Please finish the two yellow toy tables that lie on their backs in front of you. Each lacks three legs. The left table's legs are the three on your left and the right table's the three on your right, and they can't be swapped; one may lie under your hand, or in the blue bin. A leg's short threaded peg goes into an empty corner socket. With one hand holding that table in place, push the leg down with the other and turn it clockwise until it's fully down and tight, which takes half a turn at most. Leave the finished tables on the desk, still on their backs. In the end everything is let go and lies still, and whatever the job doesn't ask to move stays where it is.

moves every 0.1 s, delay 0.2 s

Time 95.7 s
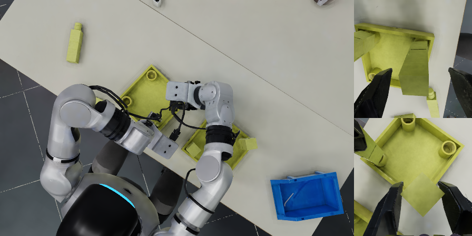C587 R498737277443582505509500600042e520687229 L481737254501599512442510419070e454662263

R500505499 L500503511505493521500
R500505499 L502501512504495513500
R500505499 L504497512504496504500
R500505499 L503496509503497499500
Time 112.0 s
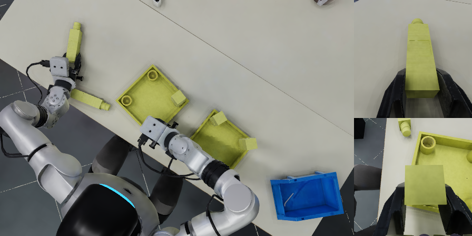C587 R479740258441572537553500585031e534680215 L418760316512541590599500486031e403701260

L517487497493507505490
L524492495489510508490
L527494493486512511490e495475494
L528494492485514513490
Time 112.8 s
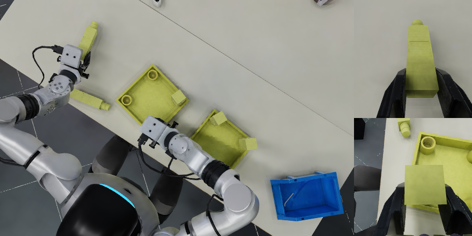C587 R479740258441571537554500584031e534680215 L431749315520561576593513465027e400685259

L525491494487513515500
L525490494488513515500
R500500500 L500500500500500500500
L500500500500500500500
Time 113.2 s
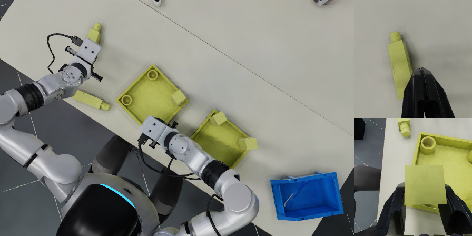C587 R479740258441571537554500584031e534680215 L441746313521576562582521446000e402682260

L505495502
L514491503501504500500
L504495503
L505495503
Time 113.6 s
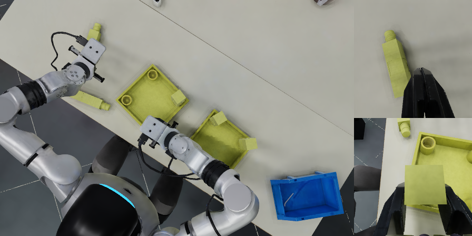C587 R479740258441571537554500584031e534680215 L441747312520578559580522444000e403683261

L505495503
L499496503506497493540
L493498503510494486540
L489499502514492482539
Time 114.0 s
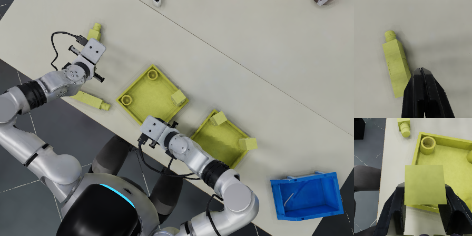C587 R479740258441571537554500584031e534680215 L441747312520578560581522445006e403683261

L491497503516492481520
L491496503515492482507
L491495504514493485500
L493496503511494488500
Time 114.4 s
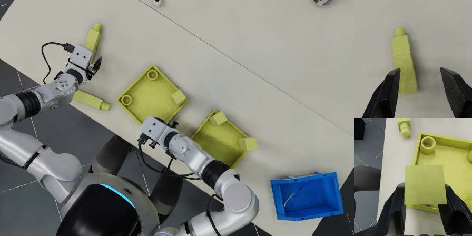C587 R479740258441571537554500584031e534680215 L436749312526564572589513456049e400684258

L495496503508496493500
L494497502506496494500
L492500500506496494500
L490501500507495493500
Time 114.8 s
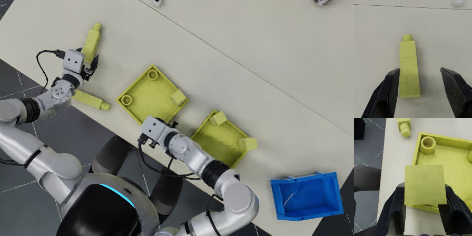C587 R479740258441571537554500584031e534680215 L434748313529552581593505463050e400687258

L490500501508495493500
L493498501506496495500
L495498500504498497500
L497499500
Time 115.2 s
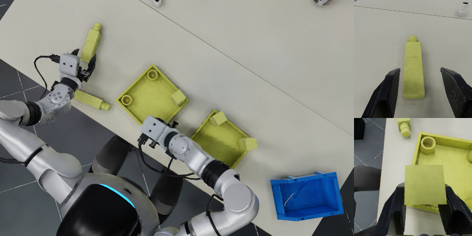C587 R479740258441571537554500584031e534680215 L432748313528543586595500469050e400691259

L498501499
L498502498
L498502498
L499501498
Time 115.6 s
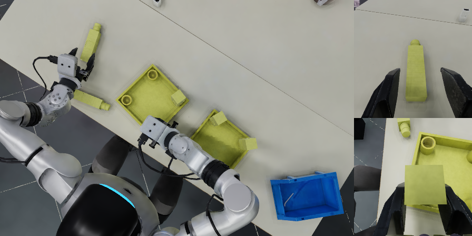C587 R479740258441571537554500584031e534680215 L431748314528540587595499470050e400692259

hold
hold
hold
hold
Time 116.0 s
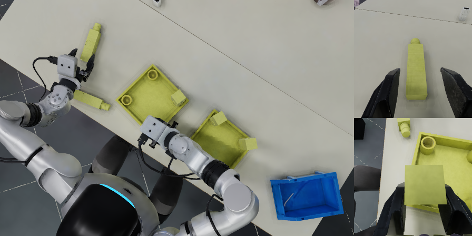C587 R479740258441571537554500584031e534680215 L431748313528541587595499470050e400692259

L497510501499500501500
L495521502
L496526506
L498523510
L498517510
L497513509
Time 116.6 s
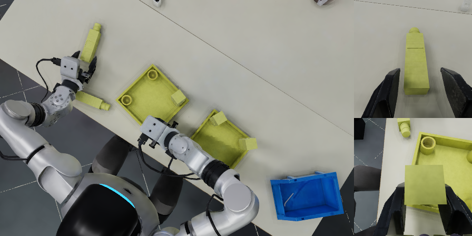C587 R479740258441571537554500584031e534680215 L431755313529542586595499468050e402697260

L497507507
L498504505
L499502503500499500460
L500501502500499500460e497502497
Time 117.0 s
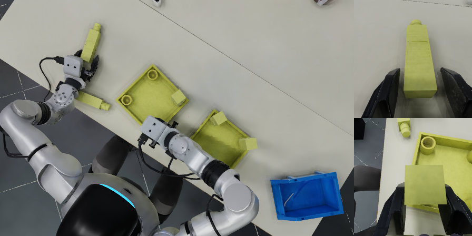C587 R479740258441571537554500584031e534680215 L431760315528542586595500469050e403702260

L500500501500499500464e497501496
L501500502500500500470
L501500502499500500470
L500501501499500500470
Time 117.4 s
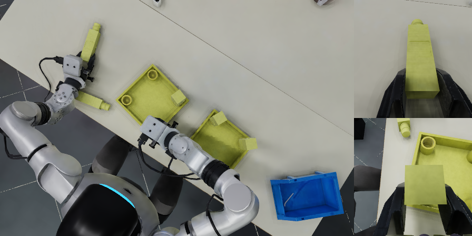C587 R479740258441571537554500584031e534680215 L431760316527542587595499470031e403703260

L499490500
L500478500
L506479500498503503490
L513486499496507506490
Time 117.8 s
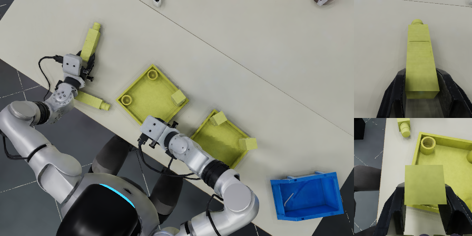C587 R479740258441571537554500584031e534680215 L430758316527543586595500470031e402701260

L518491497492511510490
L519491497491512513490
L522491495490513515490
L524492495490513516490
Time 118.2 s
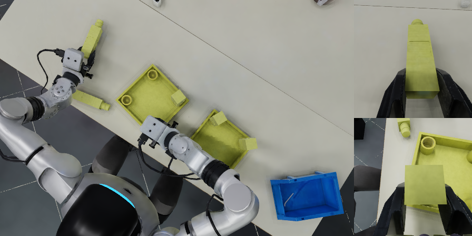C587 R479740258441571537554500584031e534680215 L434752317530549582592507462031e401692260

L524490495490513517490
L524490495491513517490
L523488495491513518490
L524487495492513518490
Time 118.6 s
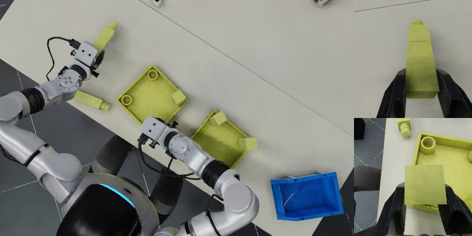C587 R479740258441571537554500584031e534680215 L442748316531564571583518447031e402686261

L526487494491512517490
L526487493491512517490
L524485494492511517490
L524485494492511518490
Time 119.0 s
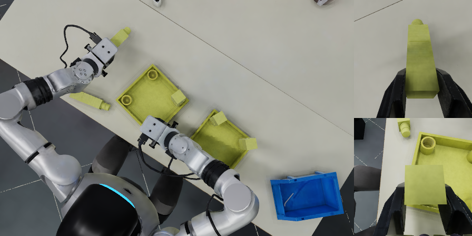C587 R479740258441571537554500584031e534680215 L451744314527576559567529432031e407684264

L523485492492510518490e535502518
L522484492493509518490e539500516
L524482491494509516490
L524480493495509517490
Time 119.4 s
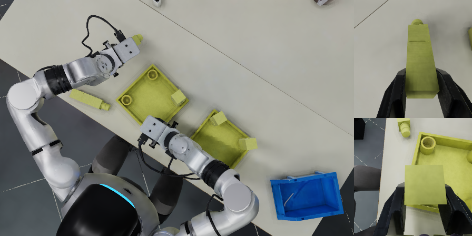C587 R479740258441571537554500584031e534680215 L460741311516587546549534420031e419683271

L522483490495509518490
L519485489495509519490
L517487489496508518490
L515488491498506516490
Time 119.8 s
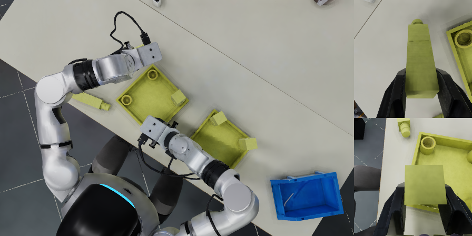C587 R479740258441571537554500584031e534680215 L470735306502592538530536411031e435680274

L512489493500504513490e534481487
L510490495501503510490e527482486
L508493495500502507490
L507496495500502506490
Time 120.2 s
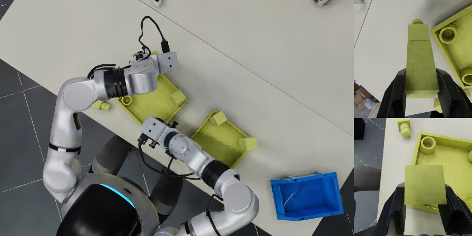C587 R479740258441571537554500584031e534680215 L476732302488593535514536408031e450676271

L507493497501502504490
L508491499502503504490
L508491499502503503490
L508492499503503504490e515489486
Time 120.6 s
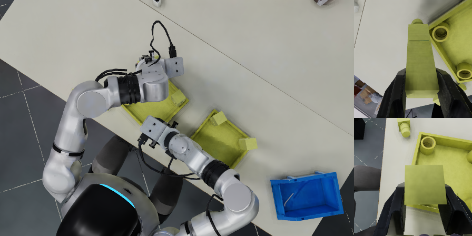C587 R479740258441571537554500584031e534680215 L478732299482593533509535407031e456673268

L507492500503502503490e514489487
L505494500497520509490
L501496503493539515490
L501495505492555521490
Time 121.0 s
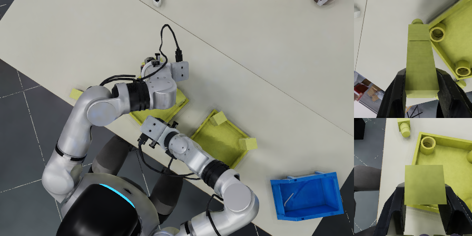C587 R479740258441571537554500584031e534680215 L481731297479592533501534406031e460670264

L499497504490558523490
L500497503490559523490
L500497503490559523490
L501496502494539515490e488500506
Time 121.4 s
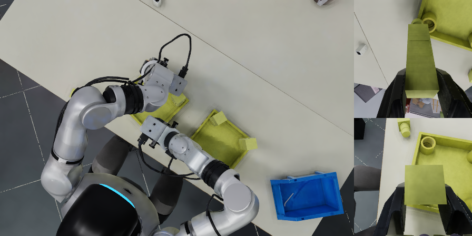C587 R479740258441571537554500584031e534680215 L481730297479592533442516420031e457665263

L501495502499519507490e492502505
L504494503502506501490
L506494501502503500490
L505495502
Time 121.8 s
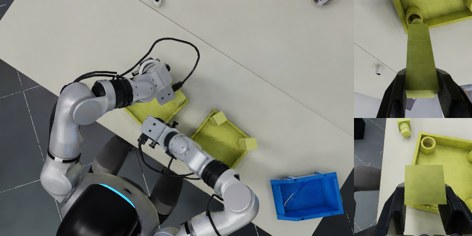C587 R479740258441571537554500584031e534680215 L479731297478592534413498450031e453664265

L505495502
L504496502
L503497501
L502497501
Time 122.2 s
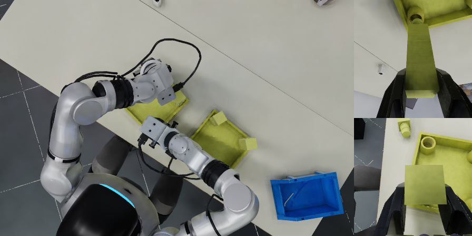C587 R479740258441572537553500584031e534680215 L480730297479591535413498451031e453664265

L501498500
hold
hold
hold
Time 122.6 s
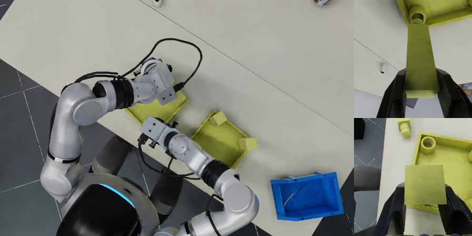C587 R479740258441572537553500585031e534680215 L481730298479591536412499452031e453664265

L499503499
L498506498501500499490
L498505498
L498507498
L498508500
L498508499e497508506
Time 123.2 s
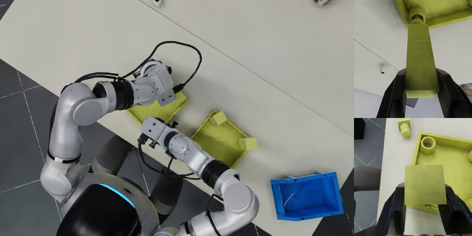C587 R479740258441572537553500585031e534680215 L480731297480591537412500452031e453664265

L499509499e497509507
L500508500
L500506500
L500507500
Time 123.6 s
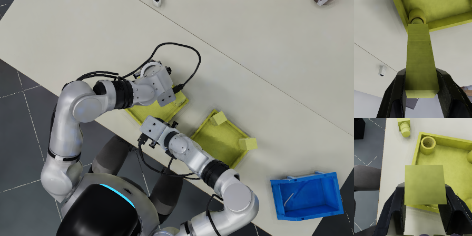C587 R479740258441572537553500585031e534680215 L480733297480591536412500452031e453666266

L500509499
L500508499
L499508500
L499509500
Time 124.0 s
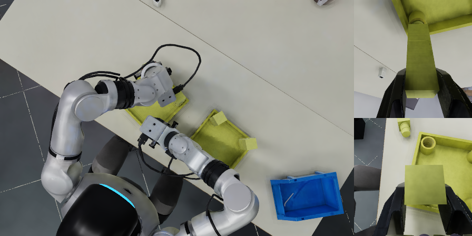C587 R479740258441572537553500585031e534680215 L480735297480591537412500452031e453667267

L499509500
L499510500
L499511500
L499510500
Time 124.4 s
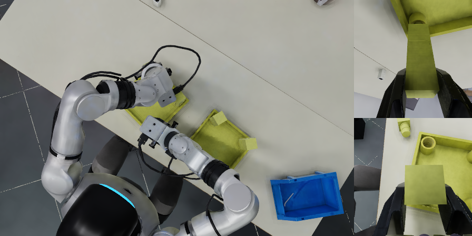C587 R479740258441572537553500585031e534680215 L480737297480591537412500452031e454668267

L499508500
L499506499
L499506499
L499507499
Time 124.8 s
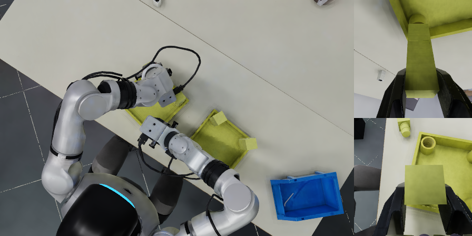C587 R479740258441572537553500585031e534680215 L480738297480591537413500452031e454669267

L499506499
L499506499
L499506499
L499506499
L499505499
L498505500
L498506500500507499490
L498507501500515499490
L499508501500521500490
L499508501500523500490
L498508501499523500490
L498507501499523500490e481504507
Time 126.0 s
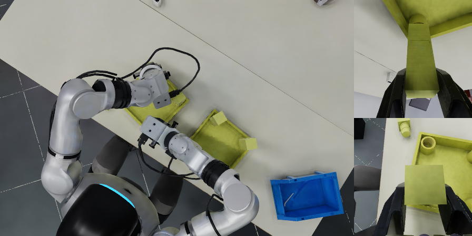C587 R479740258441572537553500585031e534680215 L480739297487591540406501467031e451668268

L498507501499523500490e480506508
L498506501500523501490
L498507500500523501490
L497508501499523500490
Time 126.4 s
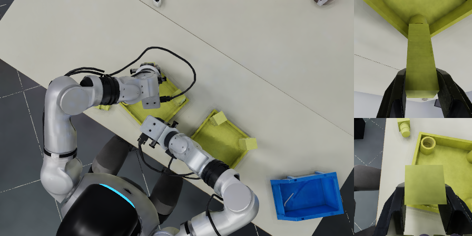C587 R479740258441572537553500585031e534680215 L481739298499591541400501495031e445668269

L497510501499523500490
L497511501499522501490e485510506
L497510501499521501490e485511506
L496510501499522501490
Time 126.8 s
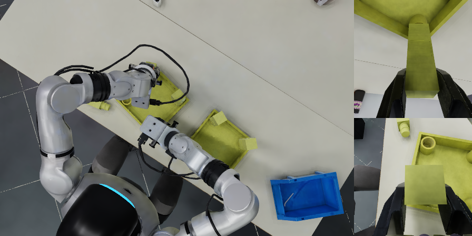C587 R479740258441572537554500584031e534680215 L482739298511591540403501524031e441667270

L495509499499522502490
L494508499498522502490
L493507499498521502490
L493507498498521502490
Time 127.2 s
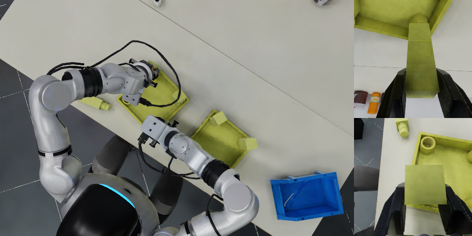C587 R479740259441572538554500584031e534680215 L482739298523590536414502551031e436668271

L493508499499521502490e492508503
L493509500499521502490e493509503
L494509500499522502490
L493510500499522503490
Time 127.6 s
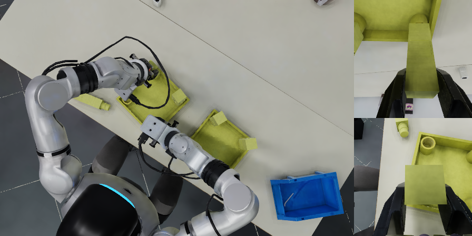C587 R479740259441572538554500584031e534680215 L483739298532590528431502572031e435669271

L493510500499521503490
L500500500500500500490
L500500500500500500468
L499501499499499500468
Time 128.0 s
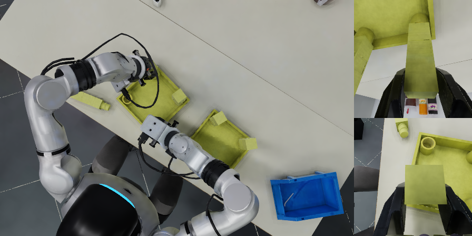C587 R479740259441571538554500584031e534680215 L483739298539590519451503587034e434670271

L499501500499502500469
hold
hold
hold
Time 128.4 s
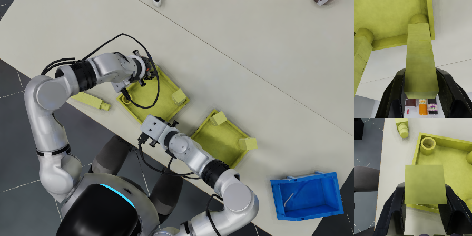C587 R479740259441571538554500584031e534680215 L483739298538590520450502587033e434670271

R500501498500500500514 L499501500500499499514
R500501498500500500512 L499501500500499499512
R500501499500500500509 L499501500499500499509
R499496503 L501502497
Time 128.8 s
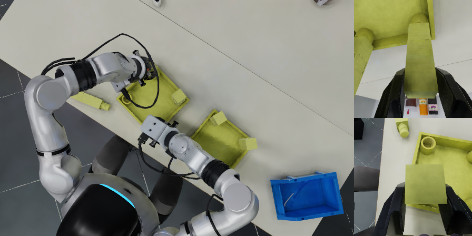C587 R479741258441572537554500584036e534680215 L483739298538590520450502587038e434670271

R499496504 L501502498
R499497503
R514480493501500500509 L491478494500500500509
R528463482501499500509 L481455489500500500509
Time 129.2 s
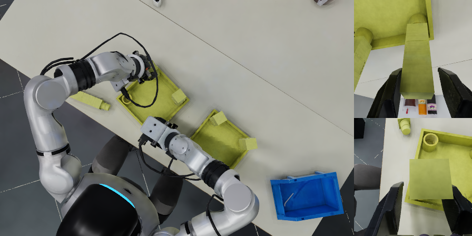C587 R479741257441572537554501584041e535679214 L483739298539590519450503587043e433669271

R536471487499505499515 L483466488492485498500
R533490496496509499511 L489493489483471496500
R525501502496509499506 L496505493483471495500
R527500513498512499500 L500501497486471493500
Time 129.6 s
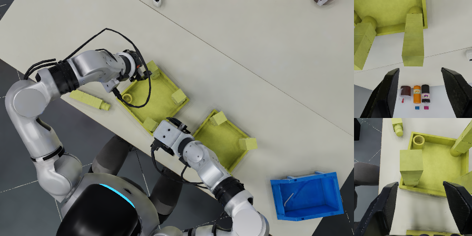C587 R490731255444571542557498582056e538673204 L478727297539589522442506581051e426664268

R528500520499513501500 L500500500486469492500
R530499524499514501500 L500501499485468492500
R526500529499514502500 L501502498483465492500
R521500534499515503500e498510515 L501502498481462491500e490509501
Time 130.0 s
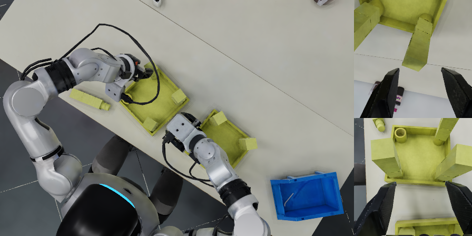C587 R499730260450573548568498574059e538673202 L478728296539590521418523552052e425666268

R516500530499513503500e498511513 L501502498484468492500e491509501
R510497518501509502500 L502499498484465491500
R504496508501504501500 L504497498482459489500
R501498502 L502499498478452488500
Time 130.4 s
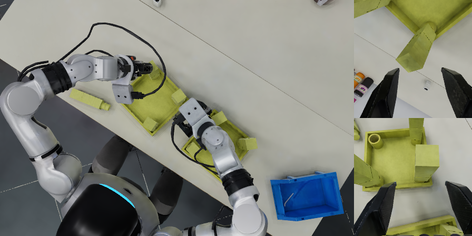C587 R505731270456572553578501563059e538675206 L477729296538590520407537509052e422668268

L501500499477451488500
L486505497477465492500
L473510495477480494500
L466514494479490495500
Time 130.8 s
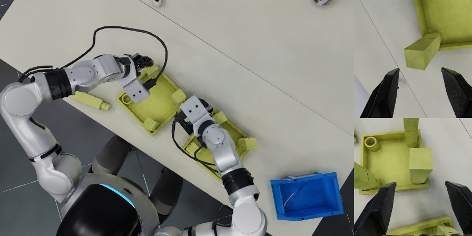C587 R506731271457572554579500562059e538676206 L478728296539590520424544452052e420669267

L466515493481494496500
L474511494486496497500
L474511493488497496500
L471514492487496496500
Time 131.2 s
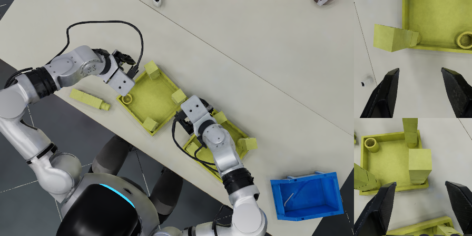C587 R506731271457572555579501561059e538676206 L466733295542591505436533430052e412672265

L466516492486495496500
L466515492486495496500
L467514491486496495500
L466514491487495495500
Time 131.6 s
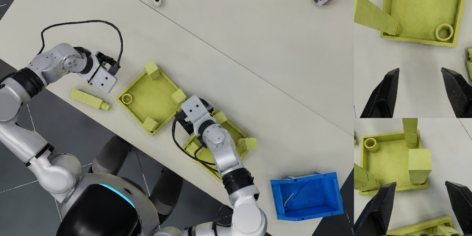C587 R506731271457572555579501561059e538676206 L454738292545589493441523422052e407676263

L476509494491496496500
L476508493491495496500
L471510490490494496500
L467512489489493495500
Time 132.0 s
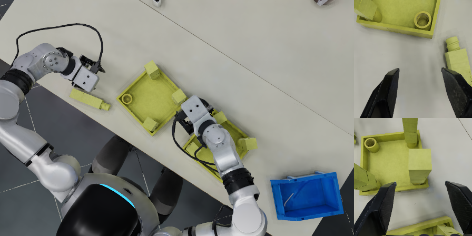C587 R506731271457572555579501561059e538676206 L443743289548586483446514417052e405679262

L477507493492494495500
L482504495495494496500e495511498
L483503494496494497500e493509495
L485502495497494497500
